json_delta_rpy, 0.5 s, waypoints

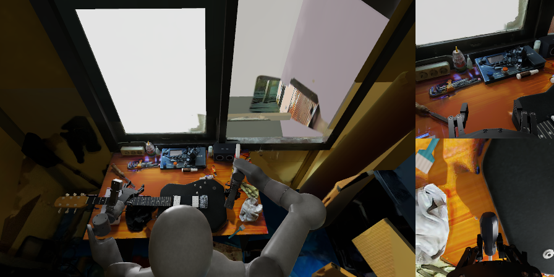R 442 -194 73, -7 10 -99, 30 95 7, 20. L 463 315 210, 92 -29 -28, -30 -95 1, 70. Camera -115 -46 1165, 69 -2 -73, -3 -100 0

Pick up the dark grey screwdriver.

{"right": {"position": {"x": -54.4, "y": 103.6, "z": 29.6}, "rotation": {"roll": -2.0, "pitch": 0.3, "yaw": -28.3}, "grip": 0.00}}
